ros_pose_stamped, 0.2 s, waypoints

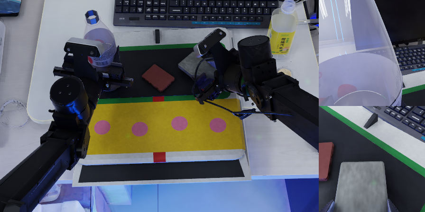R 541 -170 136, 71 44 -55, 52 -85 -1, 52. L 598 37 212, 90 -43 -4, -43 -90 0, 58. Camera 0 1 939, 51 -6 -86, -21 -98 -6
right_pose: {position: {x: 0.5414, y: -0.1701, z: 0.1362}, orientation: {x: -0.847, y: -0.235, z: -0.457, w: 0.135}}
right_gripper: {position: 0.0516}
left_pose: {position: {x: 0.5979, y: 0.0373, z: 0.2119}, orientation: {x: 0.704, y: -0.159, z: 0.675, w: 0.153}}
left_gripper: {position: 0.0581}

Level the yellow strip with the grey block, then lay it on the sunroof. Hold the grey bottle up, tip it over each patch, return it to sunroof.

right_pose: {position: {x: 0.5006, y: -0.1724, z: 0.1419}, orientation: {x: -0.814, y: -0.333, z: -0.438, w: 0.187}}
right_gripper: {position: 0.0102}
left_pose: {position: {x: 0.5960, y: 0.0382, z: 0.2410}, orientation: {x: 0.697, y: -0.159, z: 0.682, w: 0.154}}
left_gripper: {position: 0.0176}
